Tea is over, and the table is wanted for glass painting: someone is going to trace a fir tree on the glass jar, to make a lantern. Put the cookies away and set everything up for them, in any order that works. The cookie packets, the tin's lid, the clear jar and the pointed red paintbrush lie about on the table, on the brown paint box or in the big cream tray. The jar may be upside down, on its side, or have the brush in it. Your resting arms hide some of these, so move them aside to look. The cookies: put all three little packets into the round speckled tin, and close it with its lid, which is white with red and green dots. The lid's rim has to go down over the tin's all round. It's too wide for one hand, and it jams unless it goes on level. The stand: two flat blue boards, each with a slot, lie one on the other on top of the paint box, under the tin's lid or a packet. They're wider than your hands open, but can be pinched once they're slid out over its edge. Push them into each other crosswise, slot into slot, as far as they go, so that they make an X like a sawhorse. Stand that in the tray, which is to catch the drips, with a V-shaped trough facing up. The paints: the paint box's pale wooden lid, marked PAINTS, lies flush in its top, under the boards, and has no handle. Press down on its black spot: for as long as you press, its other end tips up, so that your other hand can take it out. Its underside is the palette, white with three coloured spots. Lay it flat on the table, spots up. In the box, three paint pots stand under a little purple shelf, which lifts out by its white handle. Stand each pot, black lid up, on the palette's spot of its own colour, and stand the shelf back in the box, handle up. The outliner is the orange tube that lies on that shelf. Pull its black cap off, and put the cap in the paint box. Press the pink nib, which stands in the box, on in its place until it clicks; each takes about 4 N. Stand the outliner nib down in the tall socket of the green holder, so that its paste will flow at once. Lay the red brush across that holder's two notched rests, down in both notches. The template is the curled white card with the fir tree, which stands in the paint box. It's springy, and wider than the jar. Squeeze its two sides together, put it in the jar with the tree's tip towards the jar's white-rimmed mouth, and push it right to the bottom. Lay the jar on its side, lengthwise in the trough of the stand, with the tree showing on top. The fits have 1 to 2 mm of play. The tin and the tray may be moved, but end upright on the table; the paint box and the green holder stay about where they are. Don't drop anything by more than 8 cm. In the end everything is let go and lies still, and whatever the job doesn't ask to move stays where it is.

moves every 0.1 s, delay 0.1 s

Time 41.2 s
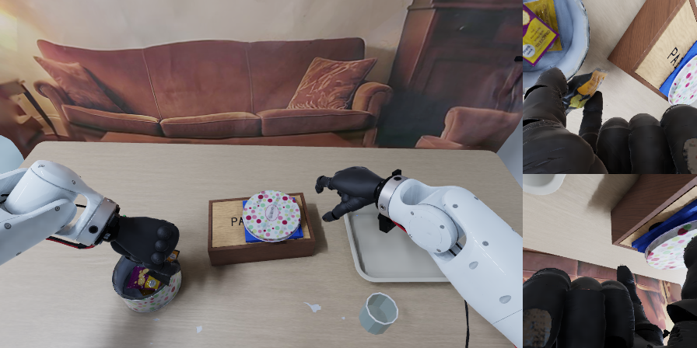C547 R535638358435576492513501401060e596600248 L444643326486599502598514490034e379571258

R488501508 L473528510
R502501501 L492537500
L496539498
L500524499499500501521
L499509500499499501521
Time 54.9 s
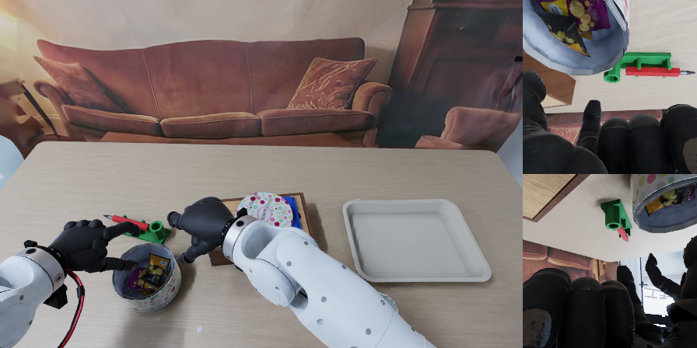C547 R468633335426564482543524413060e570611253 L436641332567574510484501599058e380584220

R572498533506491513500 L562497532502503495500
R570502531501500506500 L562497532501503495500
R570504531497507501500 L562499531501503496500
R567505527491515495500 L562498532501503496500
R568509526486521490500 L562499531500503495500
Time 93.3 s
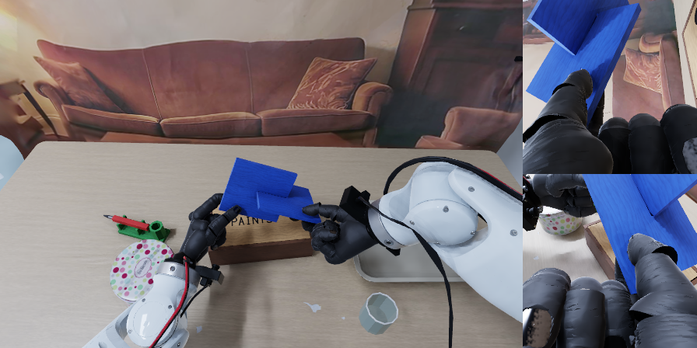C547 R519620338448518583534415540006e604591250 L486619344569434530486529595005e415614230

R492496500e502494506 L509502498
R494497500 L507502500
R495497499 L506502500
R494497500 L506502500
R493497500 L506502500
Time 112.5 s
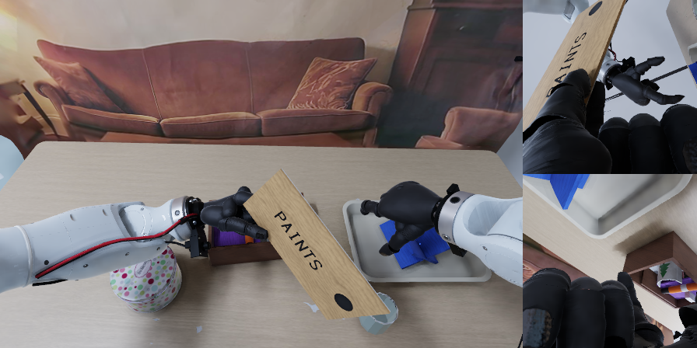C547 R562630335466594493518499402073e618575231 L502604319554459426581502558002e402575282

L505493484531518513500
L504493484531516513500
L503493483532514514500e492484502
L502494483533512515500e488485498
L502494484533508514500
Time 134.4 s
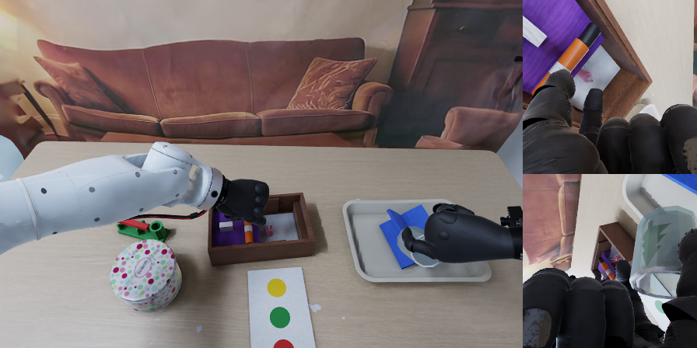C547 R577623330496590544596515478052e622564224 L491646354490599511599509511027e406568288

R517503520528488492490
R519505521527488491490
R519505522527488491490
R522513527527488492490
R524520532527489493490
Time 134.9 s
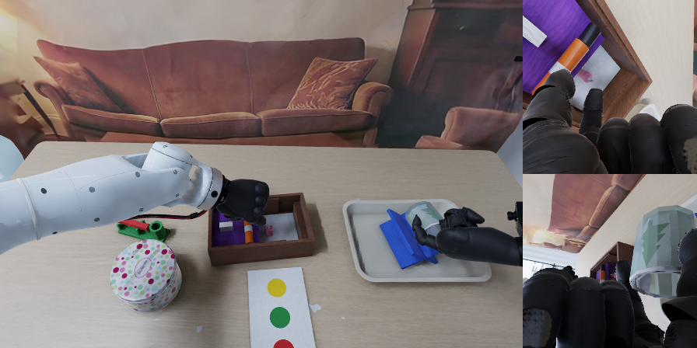C547 R585625340492558581600503507052e620571230 L491646354490599511599509511027e406568288

R517525525517495496490
R510526515506500499490
R504516505
R502506502
hold
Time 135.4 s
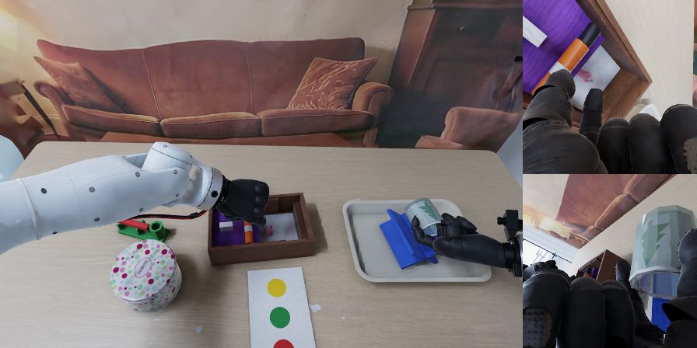C547 R591635348489541590599496515052e611587239 L491646354490599511599509511027e406568288

hold
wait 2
R500507500
R500512500
R499514499498500500490
R500510500
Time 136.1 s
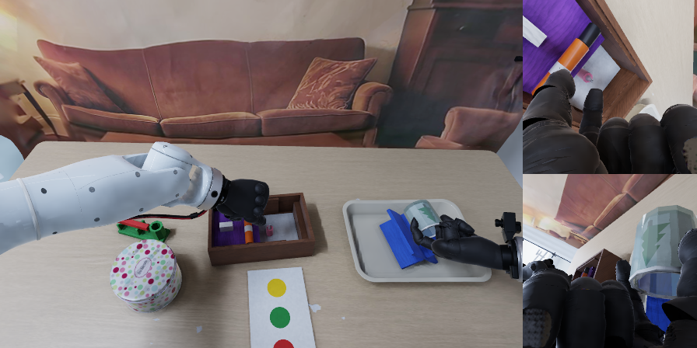C547 R591638348488541590599495515052e610588240 L491646354490599511599509511027e406568288

R500508501
R500508501
R500507500
R500501500500501500521
R500495501500501500521
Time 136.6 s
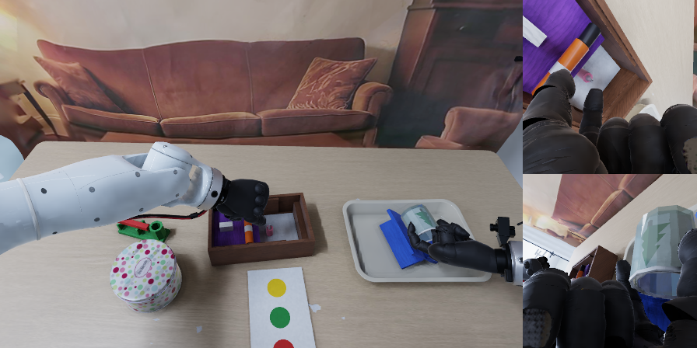C547 R591642348489542590599496515052e609589242 L491646354490599511599509511027e406568288

R500495500500500500518
Re504495501
Re503496501
hold
hold
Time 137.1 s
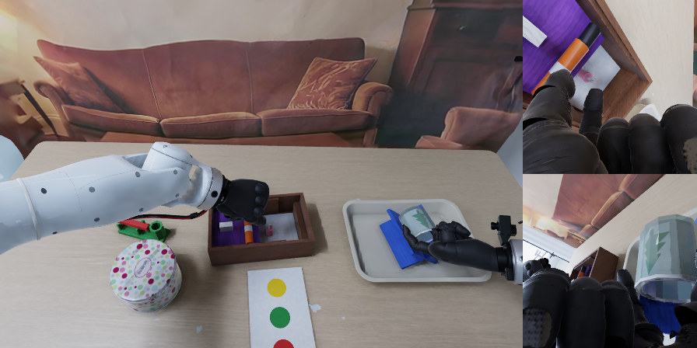C547 R591641348489542590599496514068e610588242 L491646354490599511599509511027e406568288

hold
L499514499
L499528499
L497535497
L497532498
L498521500
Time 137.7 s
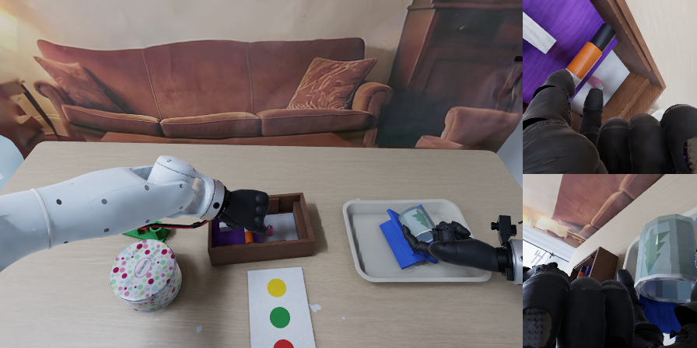C547 R591641348489542590599496514068e610588242 L491655354491599512599508510027e408571288

L498514499
L499508497499500500484
L500508494499500500484
L500506495500500500482
L499505496500500500488
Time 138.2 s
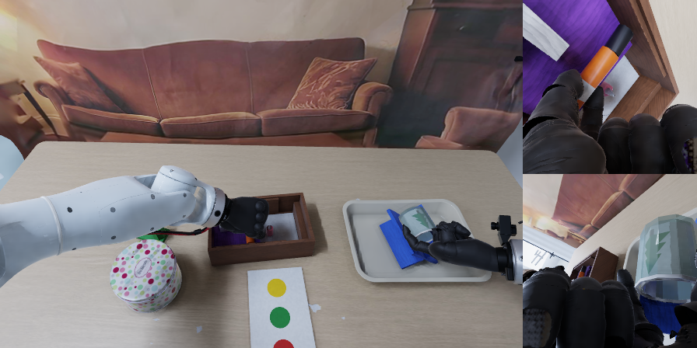C547 R591641348489542590599496514068e610588242 L491660354491599512599508510016e410574288

L499504496499500500488
L499504496499500501488
L499504496
L498489496
L498474496
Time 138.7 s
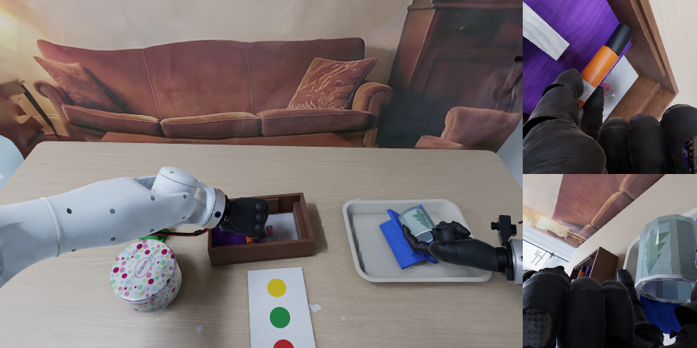C547 R591641348489542590599496514068e610588242 L491659353490599512599508510016e409573288

L500462501
L502459503
L501475502
L500489502
hold
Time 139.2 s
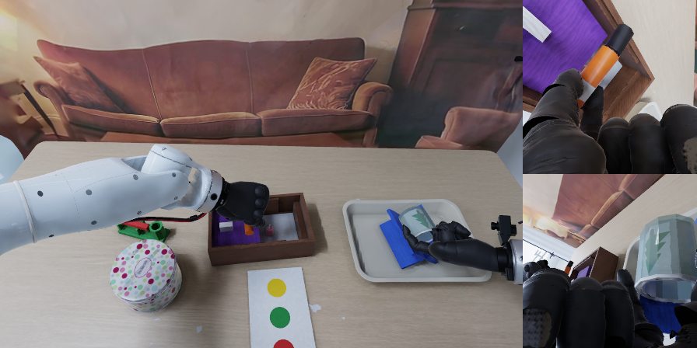C547 R591641348489542590599496514068e610588241 L491646352490599511599509510016e404568287

hold
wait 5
R500483494 L499497500507505487490
R501465488500501501500 L498494499514511474490
R498464502497509512465 L489499495517513471490
R493476517493518523465 L490500495518513472490
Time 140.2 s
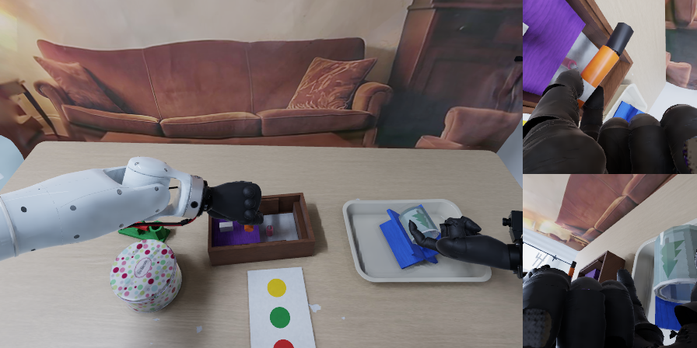C547 R592632347491543590599500510060e613584237 L491642353517595525599483499016e401571283

R490487526491522529484 L489499495520515476490
R490492529490522530500 L487498497523515478490
R489493530489521531500 L483495496527515484490
R489491529488519532500 L478494494530514489490
R487489528486517532500 L470487488528504504490
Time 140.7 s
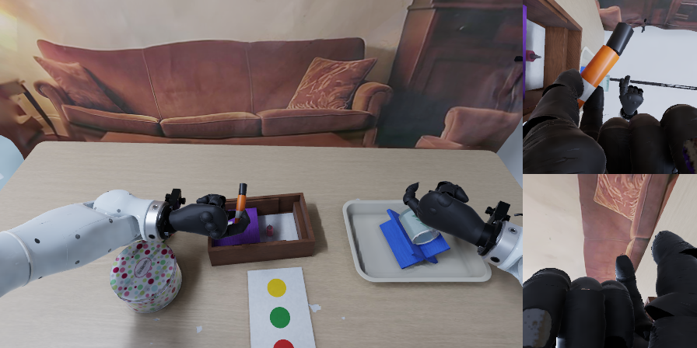C547 R588627360499558582583547468033e609591235 L485638349561563548579457457016e401580278

R485488526485516532500 L464485484525492517490
R474486525483514532500 L465478474518484523490e430445458
R466486524481512532500 L476477469511479523490e443449451
R452483523478509530500 L491486475505487514490
R444482521477508528500 L501491485502498504490
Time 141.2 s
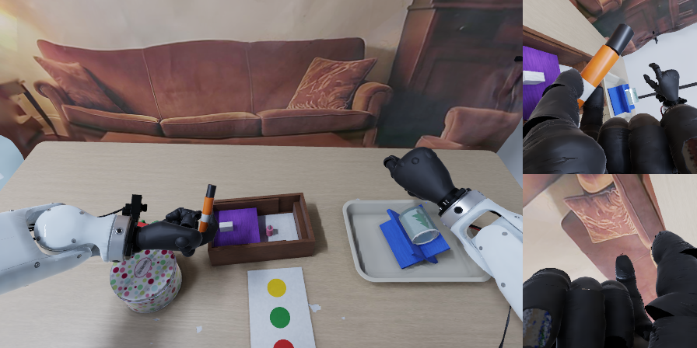C547 R577624372479578559534563430033e599600239 L469632343529558576594498466016e381565265

R434480516478505523500 L503499496
R431482512478502518500
R429483508478499513500 L500502498
R429484506479498511500 L500502499
R429485501479498508500
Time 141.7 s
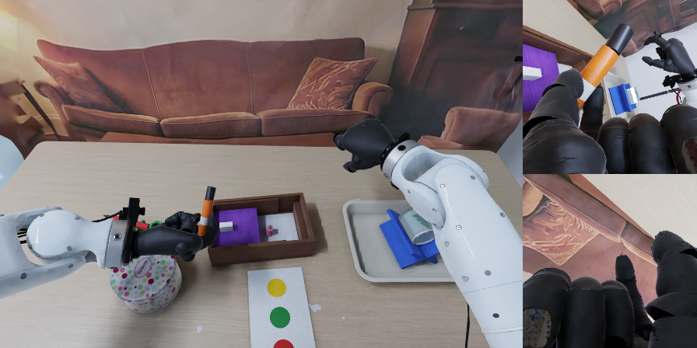C547 R545619377455586525511533406033e582607254 L470630341527557577594500467016e378563262

R429487497478497505500
R429487493477495501500
R431488490476493499500
R431487486475492496500
R433488484474491493500
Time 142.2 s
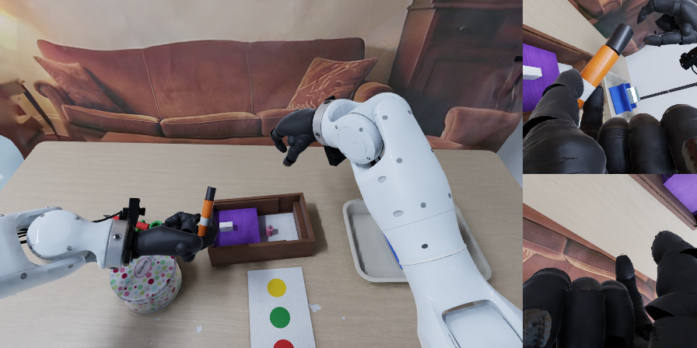C547 R507615372452585478518486403033e559597277 L470630340527557577594500467016e378563262

R434487479472489489500
R437488475471487486500
R447493474475488487500
R459499474480490489500
R480503485489495493500
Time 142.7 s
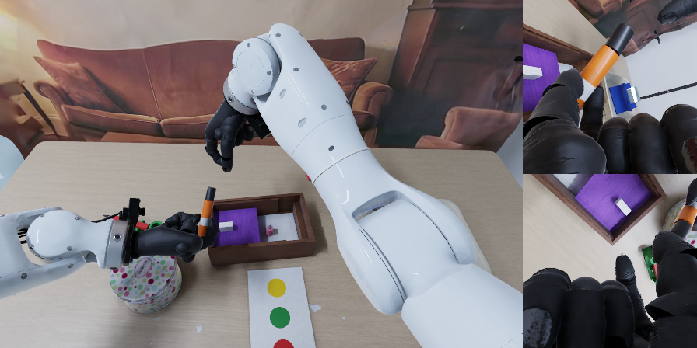C547 R480611361475574437529444422033e537576293 L470630340527557577594500467016e378563262

R494500495496499497500
hold
hold
hold
hold
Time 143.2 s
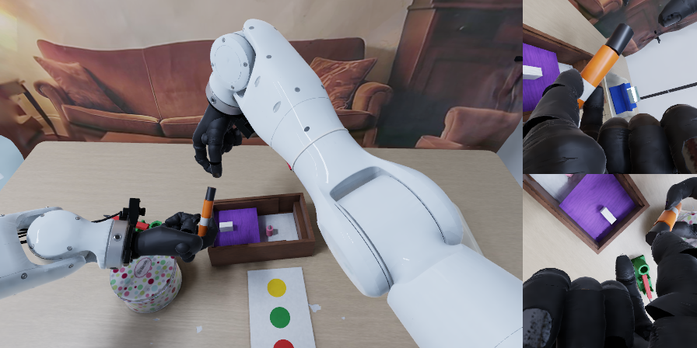C547 R477612358480570432528437427033e531570294 L470630340527557577594500467016e378563262

R497507492503502499500
R496514484506503497500
R495519482504501498500
R495517485
R494511490500500500483e509506499
R492506493500500499483e508499503
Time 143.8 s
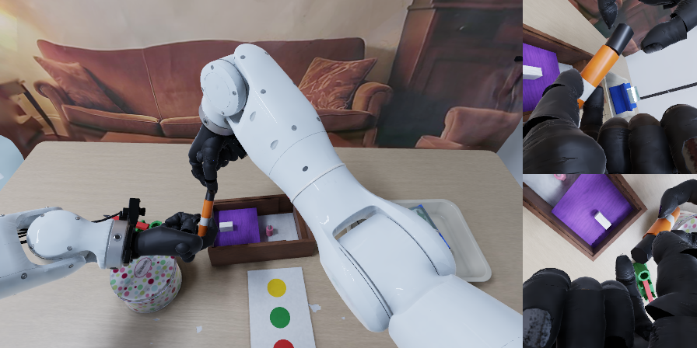C547 R474618351479573435525440424029e533579291 L470630340527557577594500467016e378563262

R497502500501500498476
R499500501501500500485
R500500500500500500489
R500500500500500500490
R500501500500500500490
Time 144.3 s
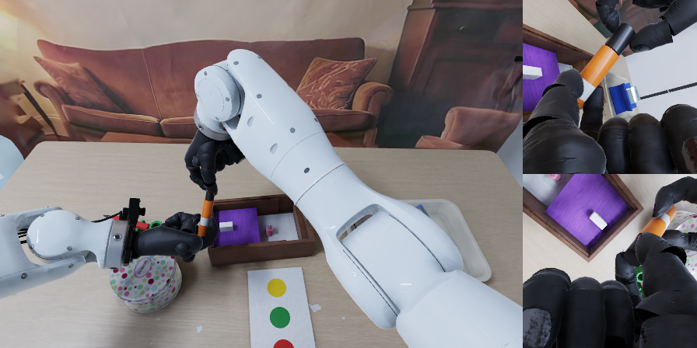C547 R473618351480574436524440423015e535579291 L470630340527557577594500467016e378563262

R500498502
R501496504
R501494505
R502493506
R502492507e506488507
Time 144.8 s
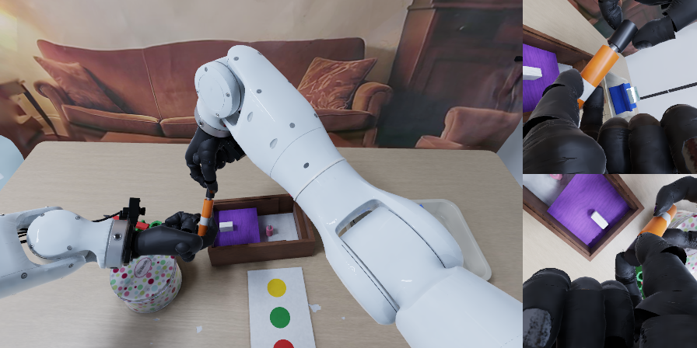C547 R473617352480574436524440424015e535577292 L470630341527557577594500467016e378563262

R502492508e506486508
R505488513
R505484514
R502489509
R500495504
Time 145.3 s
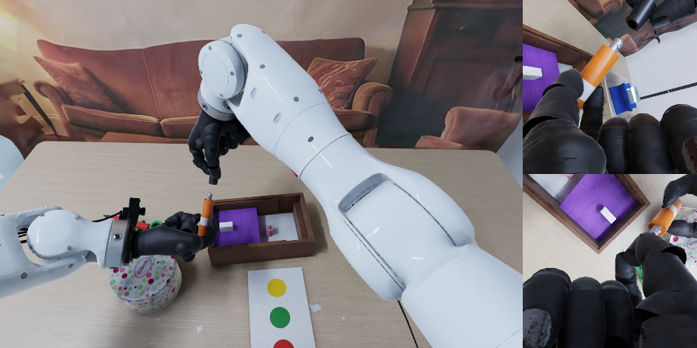C547 R475612357480574436524440424015e535571295 L470630341527557577594500467016e378563262

hold
hold
hold
R524500502514505494490
R548500504527512488490
R559503501534514484490e565545485
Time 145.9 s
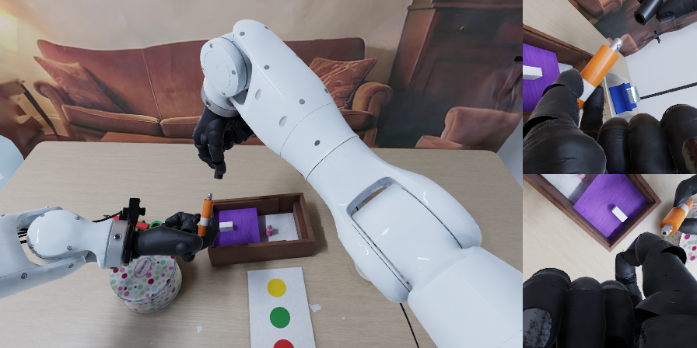C547 R481611359480581445516448416015e540574294 L470630341527557577594500467016e378563262

R556504498536513483490e561533483
R549519497532511484490
R543535497527510486490
R530555495515506491490
R516566494506501496490
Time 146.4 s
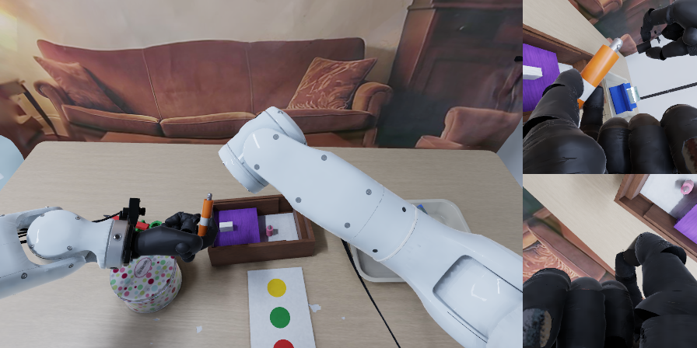C547 R507619361498600500486500401015e565590285 L470630341527557577594500467016e378563262

R512570497502501497490
R513572497501502497490
R509559497
R504546496
R501537498e490513487
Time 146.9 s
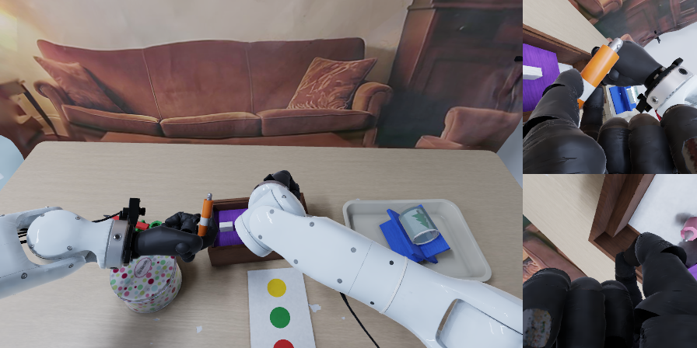C547 R512649361501600505484505401015e567600276 L470630341527557577594500467016e378563262

R501538498e489513487
R501540497
R502539498
R503523497499500500518
R504507496499500500518
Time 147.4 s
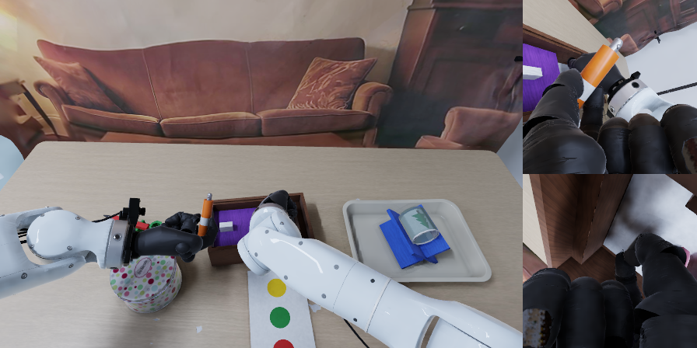C547 R512666361501600505484505401015e562604271 L470630341527557577594500467016e378563262

R502498499500500500512
hold
hold
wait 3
R500482500
R501463500
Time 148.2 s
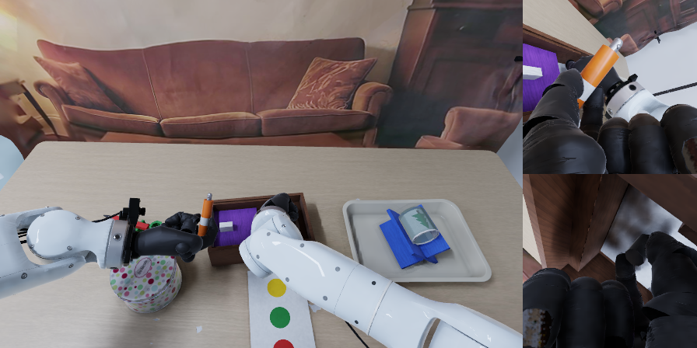C547 R513666360502600504484504401026e563605271 L470630341527557577594500467016e378563262

R491462502502499512500
R483473501503499523500
R484490497502500529500
R482497496501500531500
R492501497500501518500
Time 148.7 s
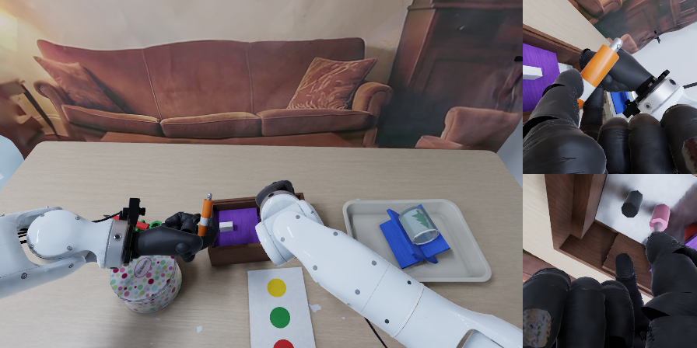C547 R505654359464593506485501401026e570605267 L470630341527557577594500467016e378563262

R500501499500501505500
hold
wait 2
R499508500
R499517500
R500524499
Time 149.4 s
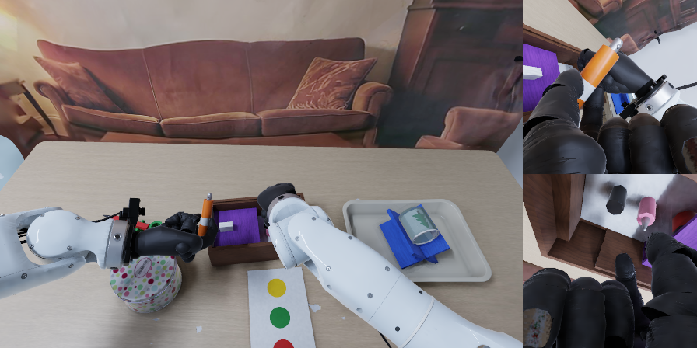C547 R505655359460591508484501401026e571607263 L470630341527557577594500467016e378563262

R500525498
R499524498
R499524498
R496516499499500500490
R494509499499500500490
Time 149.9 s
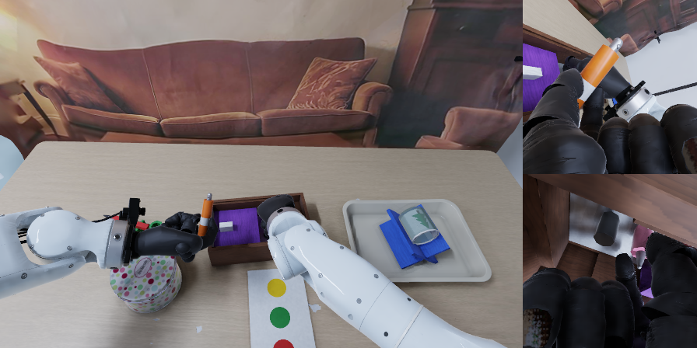C547 R505666359460591507484501401025e568609262 L470630341527557577594500467016e378563262

R494502500500500500478
R498500501500500500484
R500500501500500500489
R500500500500500500489
R500500500500500500489
R500486501
R500472501
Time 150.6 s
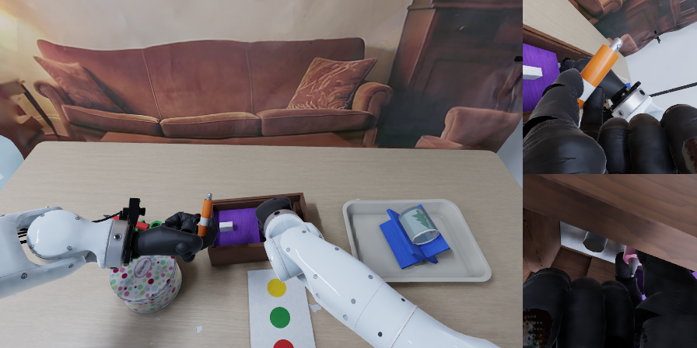C547 R503667359460591506484500401016e567609262 L470630341527557577594500467015e378563262

R499462503
R499461502
R500462502
R500461502
R500476502
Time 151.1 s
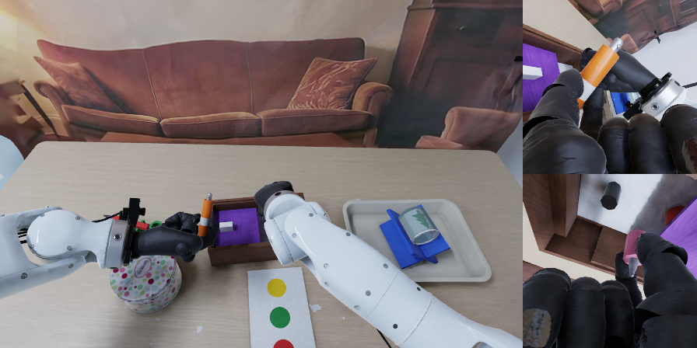C547 R503650359460591506484499401016e571607264 L470630341527557577594500467015e378563262

R499490502e498501500
hold
hold
hold
hold
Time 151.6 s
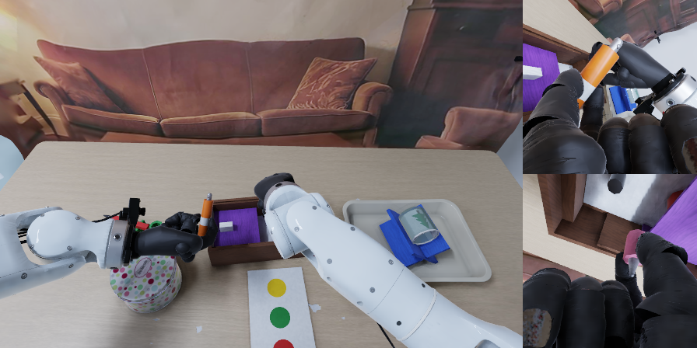C547 R503646359460591507484500401016e570606266 L470630341527557577594500467015e378563262

R484479500490495505490
R469458499480490510490
R462438508479489514490
R463440507478489514490
R463443506477489513490
R463443506477489513490
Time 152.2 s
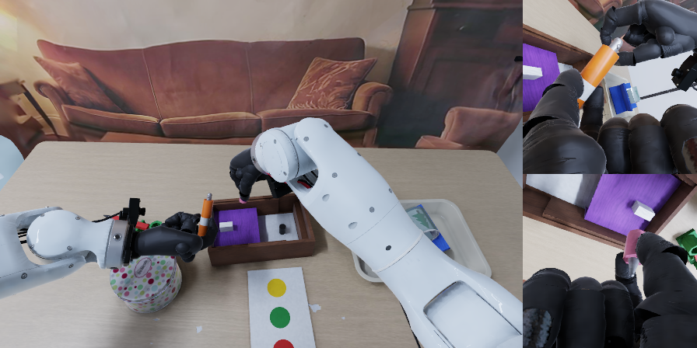C547 R485623357445574461509459409016e559596281 L470630341527557577594500467015e378563262

R469458502481491511490
R475474497486494508490
R485497491492497504490
R492509489
R498510492
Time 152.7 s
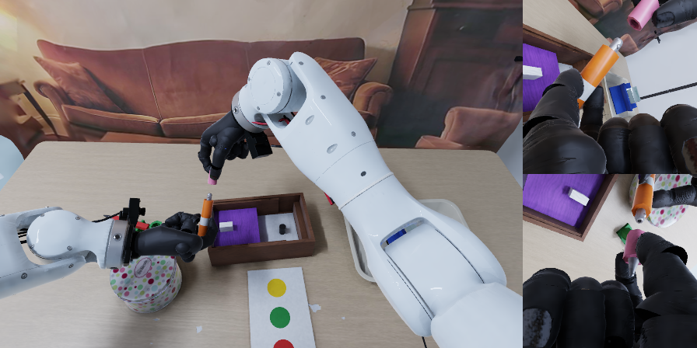C547 R474612355442557442524443421016e548585290 L470630341527557577594500467015e378563262

R500505497
hold
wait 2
R500501500501501501490
R498503498501501503490
R498505496
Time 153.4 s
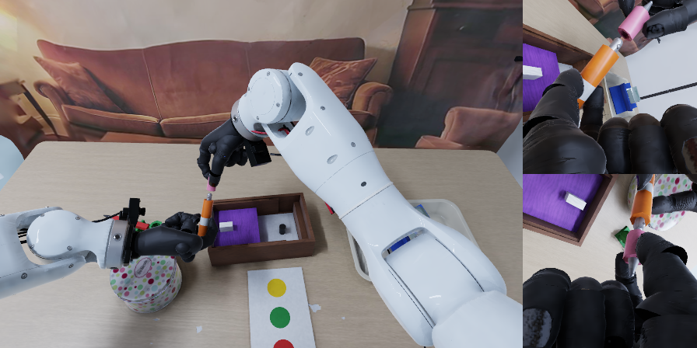C547 R473615354441557442524444421016e549587289 L470630341527557577594500467015e378563262

R499505496
R499504496
R498505496
R498506496
R499505496
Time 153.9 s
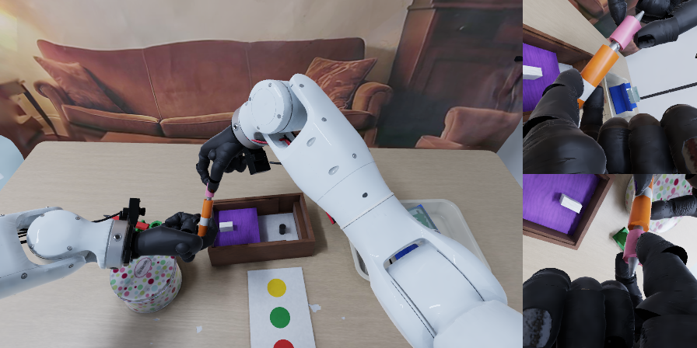C547 R472617352440556442525444421016e550590287 L470630340527558577594500467015e378563262

R499506495
R498507494
R498508493
R498505495
R498505496
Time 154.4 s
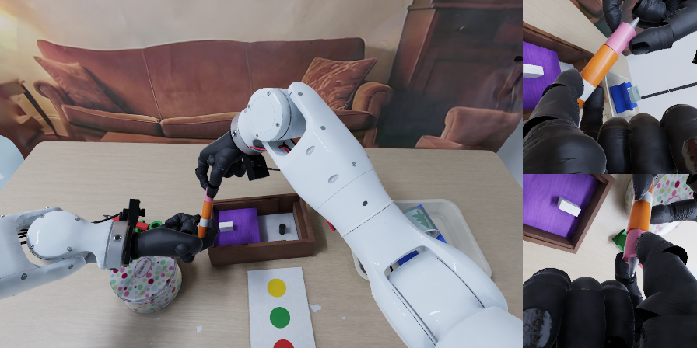C547 R472619350440556443524445420015e550592285 L469631340527558577594500467015e378564261

R499504496
R499504496 L501498501
R499504496 L501498501
R499504496 L501498501
R499504496 L501498501
R499504496 L501498501
R499504496 L501498501
R499504496 L501498501
R499504496 L501498501
R499504496 L501498501e499512491
R499504496 L501498501e499525483
R499503497 L500497501e501531479
R499503497 L501496502e503531479
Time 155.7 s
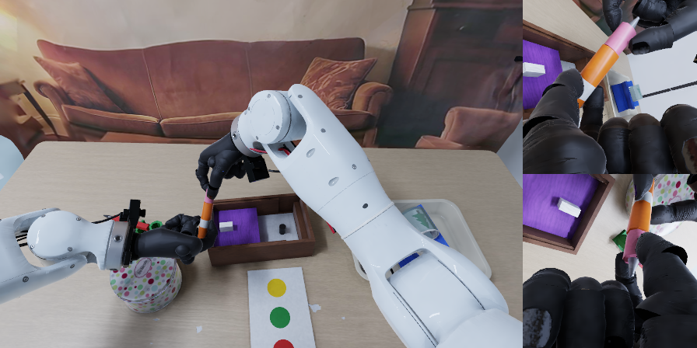C547 R472619350440556443524445420015e550592285 L469631340527558577594501466015e379569258

R499503497 L501496502e506531480
R499503497 L501496502e509531480
R499502497 L501496502e511531481
R499502497 L501496502
R499503497 L501496502
